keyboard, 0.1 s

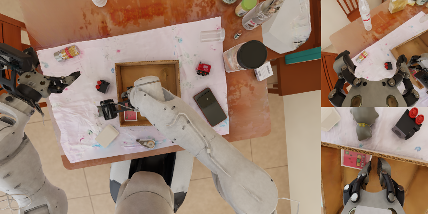R -132 673 -54, -44 89 -11, -25 0 97, 16. L -301 492 72, 33 58 75, 90 3 -43, 120. Camera 706, 0 99 -13, 100 0 0

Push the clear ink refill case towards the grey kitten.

R> r5 w1 x1
